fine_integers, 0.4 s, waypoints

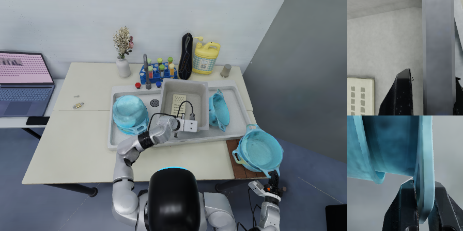R 122 -451 139, 91 -42 2, -2 1 100, 5. L 347 -90 146, 31 -57 -76, -89 11 -44, 15. Camera -21 27 868, 51 -7 -86, -4 -100 5
12171,-45055,13866,13656,8755,8949,499,34702,-9038,14554,17425,-22558,10267,1536

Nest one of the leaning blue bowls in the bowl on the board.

9482,-43942,13861,13797,8940,8825,2826,34715,-9054,14555,17430,-22571,10261,32
